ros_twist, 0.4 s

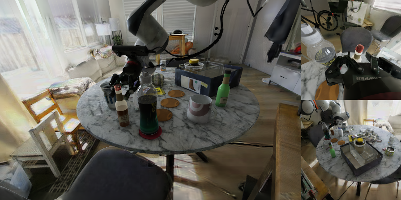R 648 319 134, -24 82 -52, 96 28 0, 65. Camera 259 574 352, 59 -65 -47, -76 -65 -5

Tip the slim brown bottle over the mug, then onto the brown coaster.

twist: {linear: {x: -0.001, y: 0.007, z: -0.005}, angular: {x: 0.01, y: 0.00, z: 0.01}}
gripper: {position: 0.020}
